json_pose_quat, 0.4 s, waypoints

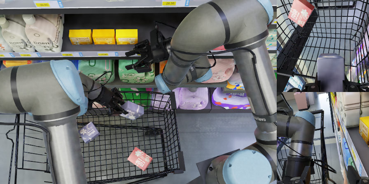R 545 -126 -180, 21 90 -38, 95 -28 -15, 62. L 419 -67 -379, -39 -56 -73, 91 -33 -23, 31. Camera 0 -11 920, 34 -10 -93, -31 -95 -2
{"right": {"position": [0.545, -0.126, -0.180], "rotation": [0.382, -0.690, -0.462, -0.407], "gripper": 0.062}, "left": {"position": [0.419, -0.067, -0.379], "rotation": [0.112, 0.737, 0.567, -0.351], "gripper": 0.031}}

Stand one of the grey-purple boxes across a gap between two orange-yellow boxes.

{"right": {"position": [0.471, -0.094, -0.217], "rotation": [0.432, -0.710, -0.420, -0.364]}, "left": {"position": [0.457, -0.001, -0.293], "rotation": [0.200, 0.611, 0.561, -0.521], "gripper": 0.000}}
